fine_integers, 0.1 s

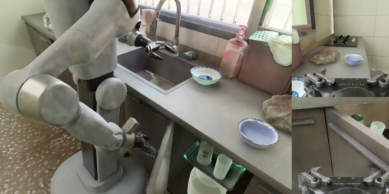R 83 -309 -130, 72 -12 -68, -17 -99 0, 101. L 298 -167 211, 17 -96 -21, -99 -17 0, 101. Camera -354 -729 596, 54 60 -59, 75 -67 0
8349,-30859,-13043,28106,-2366,12277,10120,29835,-16658,21144,14989,-12613,12172,10143

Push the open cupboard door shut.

8835,-32161,-13032,28264,-1761,12469,10180,29856,-16653,21133,15004,-12594,12174,10176
